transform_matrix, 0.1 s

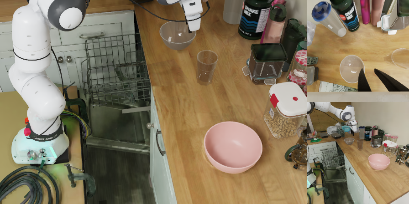R 607 260 468, 15 25 -96, -1 -97 -26, 38. Camera 206 -950 1436, 13 65 -75, 98 -20 0
matrix: 0.989 -0.006 0.150 0.607 -0.045 -0.966 0.255 0.260 0.143 -0.258 -0.955 0.468; gripper: 0.038

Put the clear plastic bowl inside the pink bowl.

matrix: 0.998 -0.032 0.053 0.600 -0.044 -0.969 0.244 0.281 0.043 -0.246 -0.968 0.424
